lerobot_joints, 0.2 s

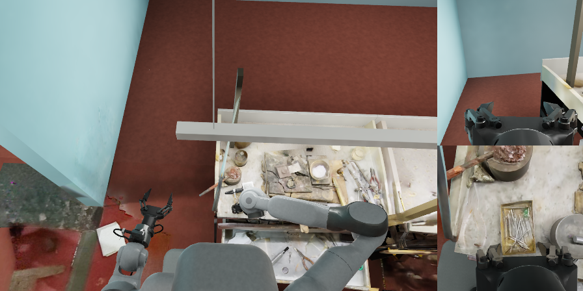R joints 18 41 -79 114 139 -24 61, 392 -138 16, 17 4 -98, 23 -97 0, 68. L joints 98 -73 -34 -129 -12 18 2, 417 210 142, 95 -16 -28, -17 -98 -1, 89. Camera 41 -25 1294, 46 0 -89, 3 -100 1
{"right_j1.pos": 18.2, "right_j2.pos": 41.0, "right_j3.pos": -79.4, "right_j4.pos": 114.0, "right_j5.pos": 138.7, "right_j6.pos": -23.9, "right_j7.pos": 60.9, "right_grip.pos": 76, "left_j1.pos": 97.6, "left_j2.pos": -73.0, "left_j3.pos": -34.0, "left_j4.pos": -129.0, "left_j5.pos": -11.8, "left_j6.pos": 18.3, "left_j7.pos": 2.4, "left_grip.pos": 100}

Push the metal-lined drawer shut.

{"right_j1.pos": 18.4, "right_j2.pos": 40.8, "right_j3.pos": -79.4, "right_j4.pos": 114.3, "right_j5.pos": 138.9, "right_j6.pos": -23.9, "right_j7.pos": 61.1, "right_grip.pos": 80, "left_j1.pos": 97.6, "left_j2.pos": -73.0, "left_j3.pos": -34.0, "left_j4.pos": -129.0, "left_j5.pos": -11.8, "left_j6.pos": 18.3, "left_j7.pos": 2.4, "left_grip.pos": 100}
